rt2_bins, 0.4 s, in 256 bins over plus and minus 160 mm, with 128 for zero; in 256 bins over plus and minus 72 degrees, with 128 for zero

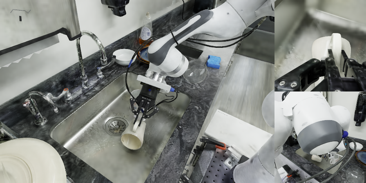R 449 65 -18, -19 79 -58, 94 31 12, 16. Camera 194 451 545, 43 -62 -65, -80 -60 5

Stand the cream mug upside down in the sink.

0 133 142 133 124 99 152 255
